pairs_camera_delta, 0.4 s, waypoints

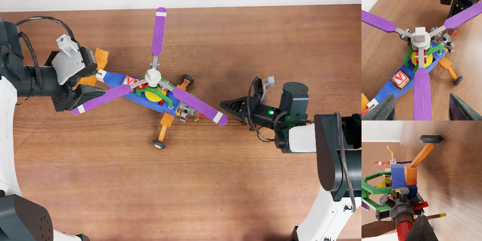R 119 -41 905, -88 -27 40, 26 43 87, 0. L -180 -81 711, 69 -8 72, 40 87 -30, 49. Camera 904, -1 -36 -93

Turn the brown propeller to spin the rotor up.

R: position x=-6 y=+6 z=+4 rotation rx=-0.9 ry=-0.6 rz=-1.4 | L: position x=+0 y=+0 z=+0 rotation rx=-0.3 ry=+0.2 rz=-0.5 grip=+1
